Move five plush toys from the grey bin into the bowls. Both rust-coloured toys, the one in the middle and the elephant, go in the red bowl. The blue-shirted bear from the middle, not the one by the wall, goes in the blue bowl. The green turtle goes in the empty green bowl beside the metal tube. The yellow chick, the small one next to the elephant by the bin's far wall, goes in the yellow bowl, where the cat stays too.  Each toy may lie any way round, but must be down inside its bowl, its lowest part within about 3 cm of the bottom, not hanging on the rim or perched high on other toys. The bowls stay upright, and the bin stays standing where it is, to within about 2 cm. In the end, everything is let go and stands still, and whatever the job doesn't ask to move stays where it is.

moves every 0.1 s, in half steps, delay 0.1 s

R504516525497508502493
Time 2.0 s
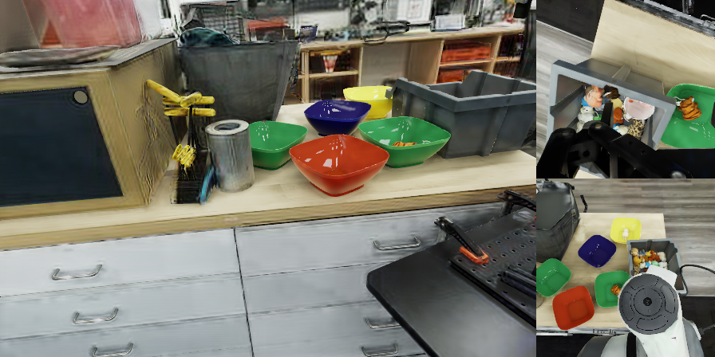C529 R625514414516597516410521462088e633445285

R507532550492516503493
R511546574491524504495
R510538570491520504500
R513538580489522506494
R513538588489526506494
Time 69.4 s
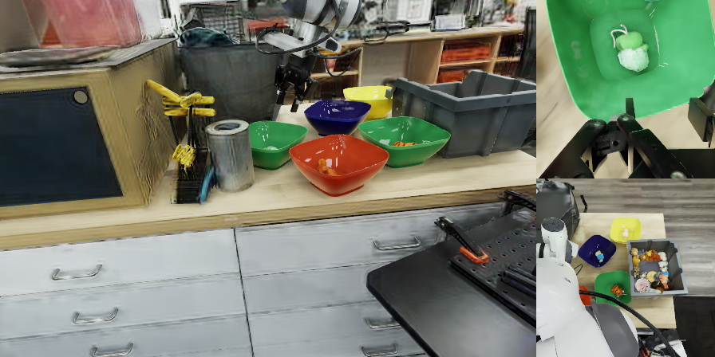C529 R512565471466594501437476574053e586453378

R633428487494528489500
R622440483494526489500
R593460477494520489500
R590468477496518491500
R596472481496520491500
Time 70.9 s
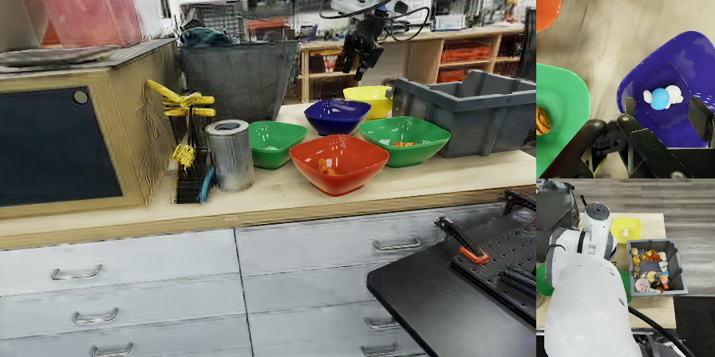C529 R557551480474596512465479591053e602440368

R589494495500518493500
R590492497500520493500
R600492500501522492500
R584492495501520494500
R585492493501520494495
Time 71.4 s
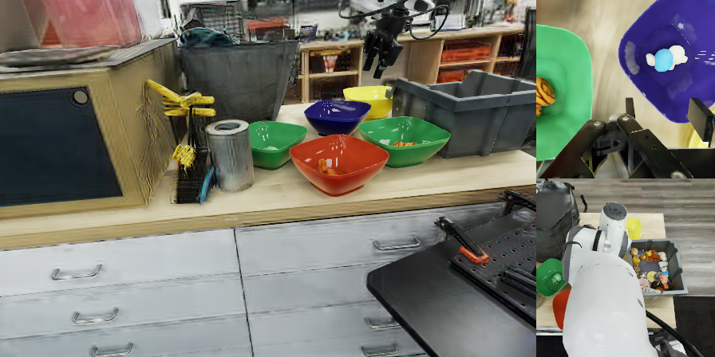C529 R574551484477596516475479594053e606439368

R589494495501520494495
R599494498501522494500
R581494494500518493500
R584494495500520493500
R585494493500520493500
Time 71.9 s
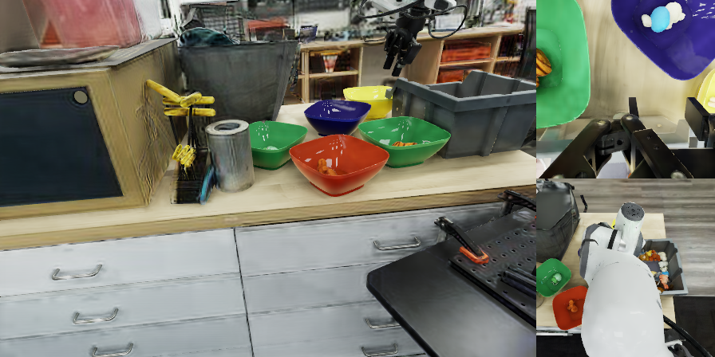C529 R589551487481596519484478596048e608439368

R595494496501522494500
R580494493499520496500
R584496492499520496500
R587498492501520494500
R595500493501522494500
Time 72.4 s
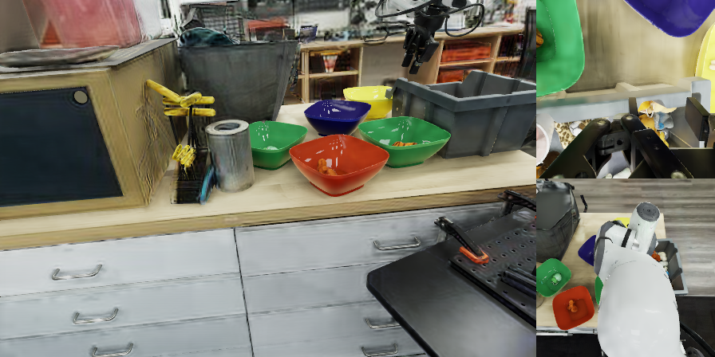C529 R603551490484596522494477597048e611439369

R578500491501520494500
R581502491498520494500
R584504492498520494500
R594506495500522493500
R581506494500520493500
